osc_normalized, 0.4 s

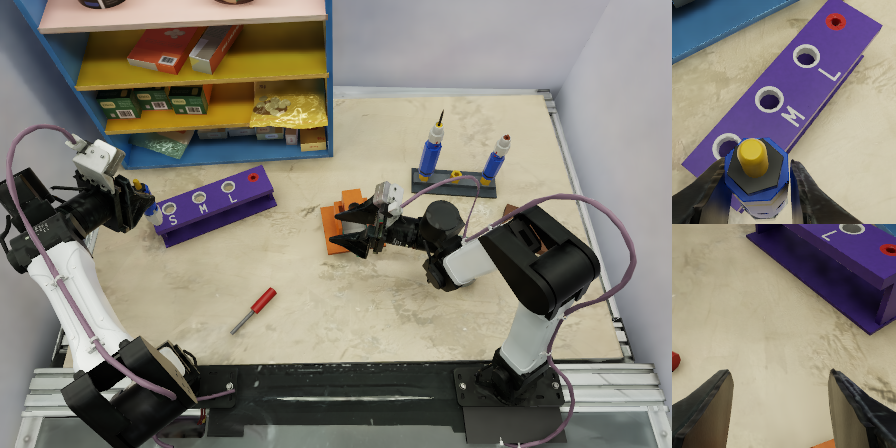R 276 14 143, 21 98 5, 98 -21 3, 45. L 289 361 244, 83 -43 -36, -46 -89 0, 26. Camera -165 22 949, 49 0 -87, -1 -100 0

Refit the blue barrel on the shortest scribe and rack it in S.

[0.000, 0.000, 0.000, 0.000, 0.000, 0.000, -0.04, -0.036, 0.051, -0.045, -0.027, -0.036, 0.158, 1.00]
